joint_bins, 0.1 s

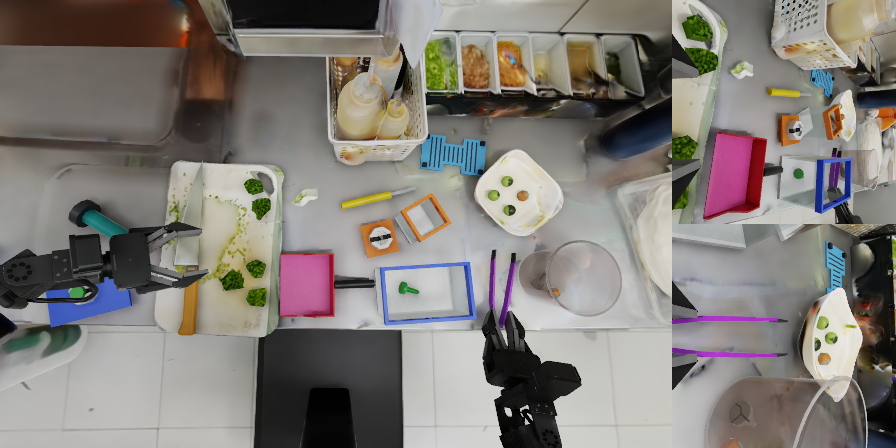R joints -110 -160 170 -133 -28 5 -13, 198 -339 39, 81 -12 -57, -15 -99 0, 27. L joints -74 89 -112 -117 47 -9 -34, 321 218 150, 18 -83 -53, -98 -22 1, 62. Camera 293 -6 707, 14 -1 -99, 0 -100 1

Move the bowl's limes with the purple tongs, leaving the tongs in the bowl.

129 129 127 126 128 130 127 61 128 127 128 126 128 130 131 150
